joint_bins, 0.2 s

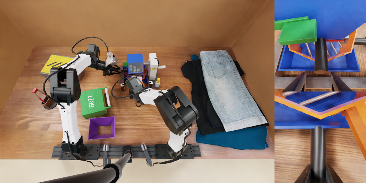R joints 36 107 52 -4 16 25, 364 -51 20, 58 6 -81, 10 -100 0, 16. L joints -7 135 104 -45 55 71, 477 70 90, 8 -84 -54, -99 -11 1, 30. Camera -48 -50 805, 46 0 -89, 0 -100 0

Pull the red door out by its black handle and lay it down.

128 128 128 129 130 129 0 126 129 127 133 127 124 84
